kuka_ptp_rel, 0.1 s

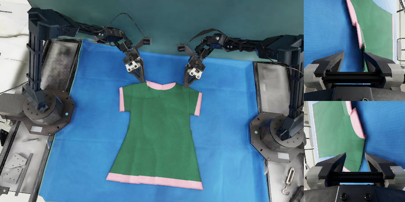R joints -49 36 6 47 75 -64, 201 -98 28, -65 37 -66, 71 -1 -70, 46. L joints 53 32 16 -59 68 74, 207 100 37, -57 -57 -59, -71 0 70, 46. Camera -258 20 852, 40 3 -92, 11 -99 2

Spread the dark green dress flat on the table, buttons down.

R: PTP_REL {A1 -0.38, A2 -0.92, A3 -0.39, A4 -1.52, A5 1.44, A6 -0.61}
R: GRIP(47.2)
L: PTP_REL {A1 0.13, A2 -1.72, A3 0.64, A4 1.73, A5 1.16, A6 0.89}
L: GRIP(47.2)
